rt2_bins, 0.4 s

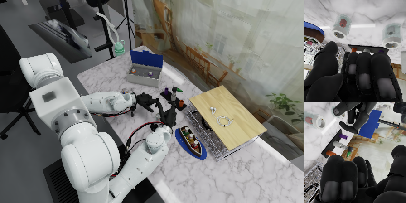R 408 -53 228, 25 95 21, -90 15 41, 57, tips -15 -110 196, 7 -171 202, 11 -119 114, 15 -111 103, 21 -115 96. L 412 30 103, 20 -63 -76, 95 30 0, 27, tips -28 138 200, -20 163 200, -11 118 119, -7 114 105, 2 117 92. Camera 42 -428 964, 37 47 -80, 79 -61 0

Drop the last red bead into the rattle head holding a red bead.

0 128 128 128 128 128 128 89 128 128 128 128 128 128 128 128 128 128 128 128 128 128 128 111 164 128 124 127 135 171 128 128 128 128 128 128 128 128 128 128 128 128 128 128 128
